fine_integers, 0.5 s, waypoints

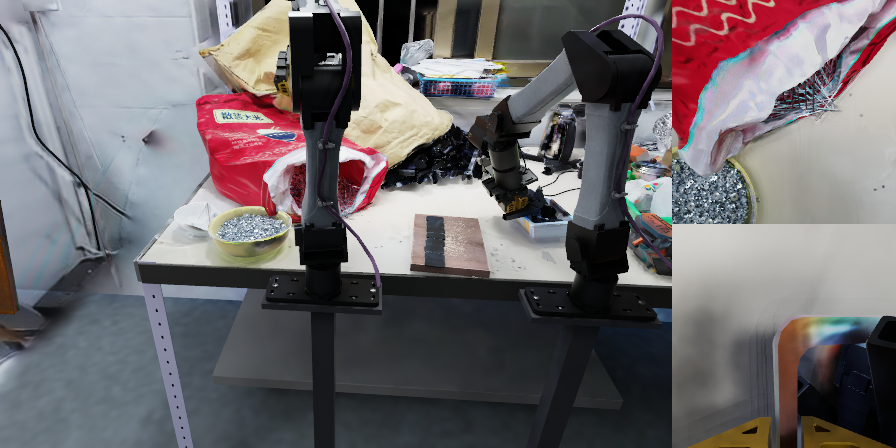R 324 -182 48, 28 -36 -89, 17 -90 41, 6. L 275 273 313, 46 1 -89, 0 -100 -1, 93. Camera -678 155 521, 88 7 -47, 8 -100 0
32394,-18206,4762,27031,3134,3363,643,27501,27259,31268,-30422,104,-7433,9300

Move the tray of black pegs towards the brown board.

32410,-18252,8487,26993,3127,3387,90,27492,27252,31276,-30424,107,-7435,9300
